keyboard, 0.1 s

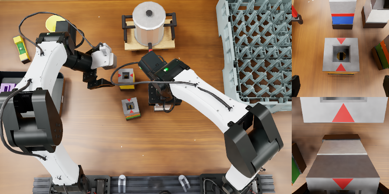R 52 808 246, -2 100 4, 100 2 1, 52. L -123 769 335, 70 71 2, 2 1 -100, 92. Camera 898, -1 95 30, 100 1 0

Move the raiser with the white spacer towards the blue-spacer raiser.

R> f1 x11
